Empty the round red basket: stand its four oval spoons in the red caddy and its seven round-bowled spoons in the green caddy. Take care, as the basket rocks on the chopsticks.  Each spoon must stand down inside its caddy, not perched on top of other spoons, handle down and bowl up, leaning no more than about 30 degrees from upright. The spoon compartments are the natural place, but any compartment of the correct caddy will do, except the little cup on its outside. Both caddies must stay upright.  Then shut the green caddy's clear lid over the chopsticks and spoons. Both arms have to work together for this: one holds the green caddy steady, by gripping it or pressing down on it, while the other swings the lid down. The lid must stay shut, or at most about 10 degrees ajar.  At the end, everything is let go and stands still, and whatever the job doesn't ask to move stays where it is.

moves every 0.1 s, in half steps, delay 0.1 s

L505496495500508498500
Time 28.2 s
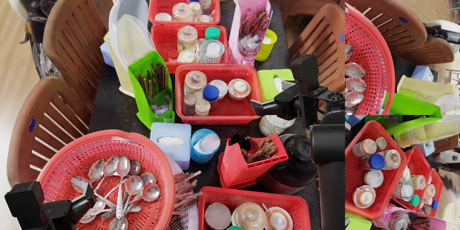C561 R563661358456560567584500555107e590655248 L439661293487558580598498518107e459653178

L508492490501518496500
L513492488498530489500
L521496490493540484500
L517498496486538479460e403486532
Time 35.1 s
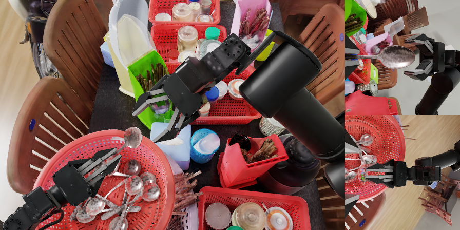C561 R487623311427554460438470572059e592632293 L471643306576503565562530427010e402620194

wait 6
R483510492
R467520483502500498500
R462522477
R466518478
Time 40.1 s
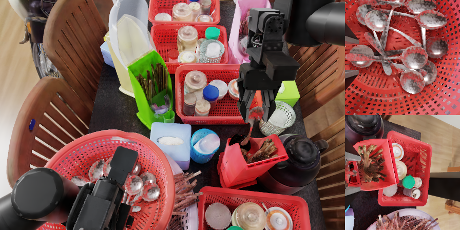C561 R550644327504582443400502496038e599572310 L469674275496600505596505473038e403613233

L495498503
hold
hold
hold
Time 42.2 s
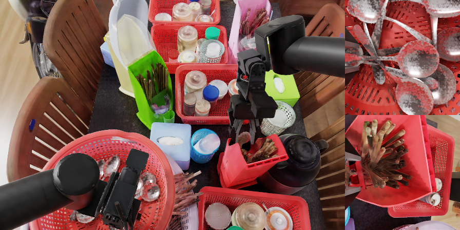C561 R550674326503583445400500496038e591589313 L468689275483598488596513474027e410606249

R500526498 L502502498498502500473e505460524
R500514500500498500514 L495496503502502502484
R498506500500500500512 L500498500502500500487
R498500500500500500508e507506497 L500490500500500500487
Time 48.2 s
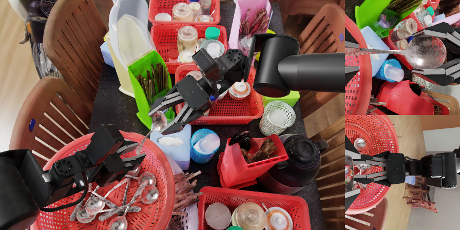C561 R492640323419533452447494585043e602587309 L479661312556566550561507421027e395593227

R505480550497548487490 L468476432479490530500
R502484558497552485490 L465486425477492538500
R499488559497554485490e532484483 L468500423478500542513
R499490561497554485490e523492487 L474508425478506544513
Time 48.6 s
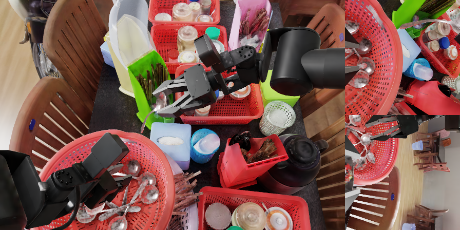C561 R492637335411542484482501598043e610581306 L472659297534585540566509425029e395586227

R495492558495552487490 L474526431480512547509e524494567
R495496560497552487490 L475540435483518548500e532504577
R493502560497550485490 L482552449485518540500
R492506556497550485490 L484560462486518534500
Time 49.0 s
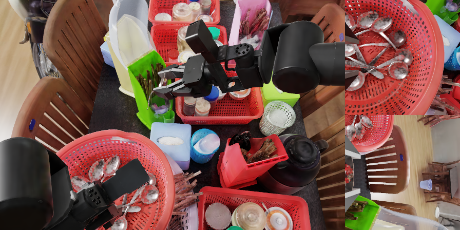C561 R492638350416551518524504597043e611579305 L466665283505596527554520418039e400584239

R492512556497550485490 L490550479491512523500
R492518556497550485490 L497542487494506511500
R494524548497544487490e456524521 L497522493
R494532536496536489490e459532518 L497508495e505488507
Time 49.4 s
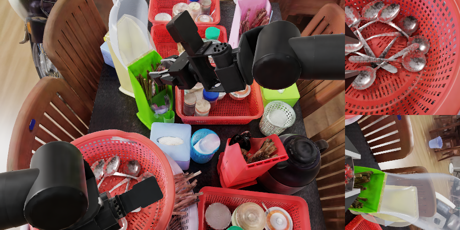C561 R492640361432559544556502583043e604577309 L464673280494597522545523414039e405586248

R495534521497522495490 L498502498e503482505
R496532509498510498490
R501520506
R500508502
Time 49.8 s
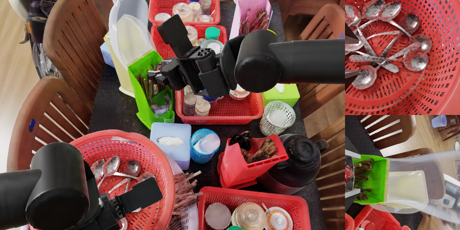C561 R491647366444564553569500572043e598583311 L464674279493597522545522414039e405584249

hold
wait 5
R502508498 L499522504500502500495
R504516499500502500490 L498544508500502500495
R504532499 L499558506498500500488
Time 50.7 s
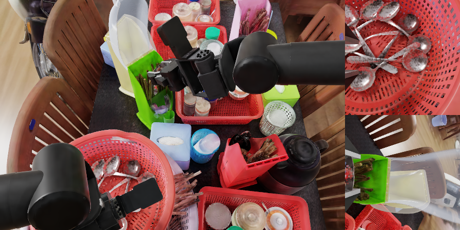C561 R491648366445564554570500571043e598583311 L464675280494597523544523413038e405585249

R502544498 L499560506496500499491
R500560500 L497550503496500499494
R498566500 L498538502
R500572498 L498526502
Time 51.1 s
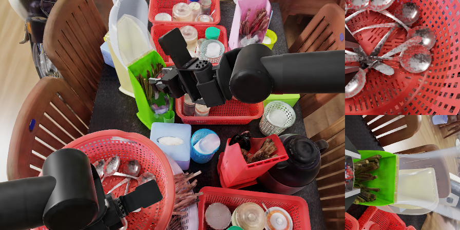C561 R491657367445563555571500571043e596588311 L464687282494598521543522413027e407591250

R500572498e489550495 L498518500
R500572498e489552495 L498512502
R498568498 L500508500
R498554500 L500504500500500500473
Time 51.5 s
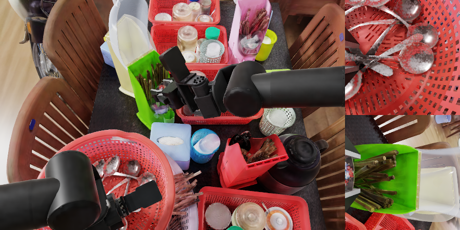C561 R491671367445564555571500571043e594597311 L463690282494598521543521413027e407593250

R500546500 L498502500500500500473
R500534498 L498500500500500500484
R498526498 L498500498500498502488
R498512498500500500514 L498492498500498502488
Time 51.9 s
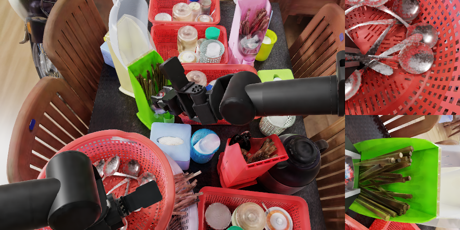C561 R491678367446564554571500571043e591601310 L463690282494598521543522412013e407593250

R500504498500500500512 L500486500500500500488
R500500498500500500508 L499472504
L497464503
L495460505
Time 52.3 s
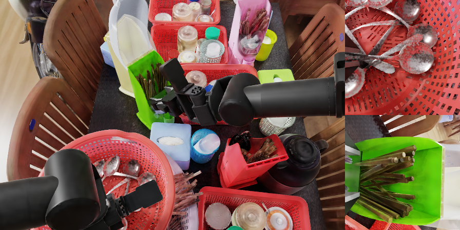C561 R491680367446564555571500570053e591602310 L463687282494598520544521412013e407591250

L493462505
L490462506e495464497
L488464508e495462495
L489472506
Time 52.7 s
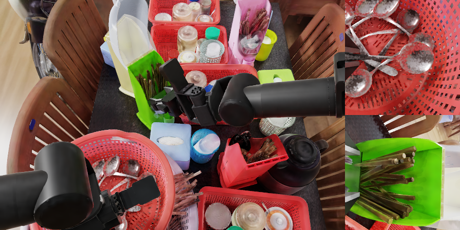C561 R491680367446564554571500570053e591602310 L462680282494598521543521412013e406586250

L491480504
L496490501
L498494502
hold
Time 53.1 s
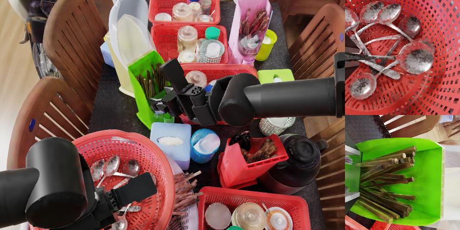C561 R491680367446564554571500570053e591602310 L461677283494598521543521413013e405583248

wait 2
R503486495500498502500 L500480502497498495490
R506474489499494504500 L501464504494494490490
R508452481498486510500 L501446515492490482490
R508436471497480516500 L502440519488486473490
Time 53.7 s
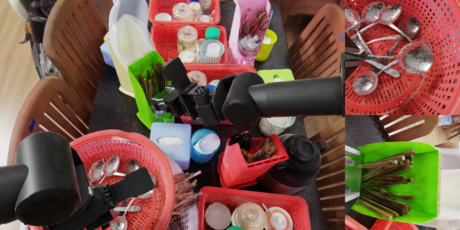C561 R492677365442563552568503573053e595600310 L462672282499599516547515413013e403581246

R508426463498474520500 L501438533487484466490
R506422454497470522500 L504444536486484462490
R509422451497472524511 L507450541487486456490
R509422449499472524511e562494469 L507458542488488452490
